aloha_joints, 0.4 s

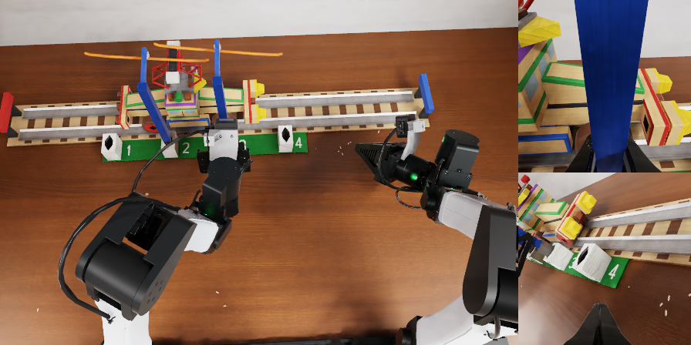R joints -14 101 40 22 -59 6, 393 -200 102, 60 73 -32, 44 -64 -62, 0. L joints -31 116 41 61 -29 -6, 450 77 104, 98 -2 -20, -2 -100 0, 17. Camera 29 22 899, 37 -1 -93, -4 -100 0
[-0.540, 2.019, 0.724, 1.069, -0.515, -0.097, 0.18, -0.249, 1.770, 0.692, 0.392, -1.025, 0.100, 0.00]

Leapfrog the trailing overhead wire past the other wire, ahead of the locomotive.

[-0.534, 2.155, 0.717, 1.074, -0.511, -0.086, 0.43, -0.249, 1.770, 0.692, 0.392, -1.025, 0.100, 0.00]
